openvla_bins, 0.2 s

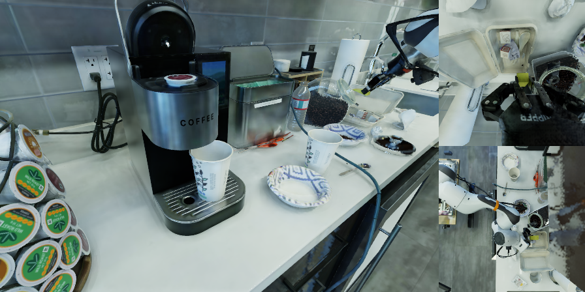R 629 -238 899, -34 45 82, -83 27 -49, 30. Camera 373, 2 -87 -49

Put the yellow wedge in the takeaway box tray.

130 124 142 128 129 128 2
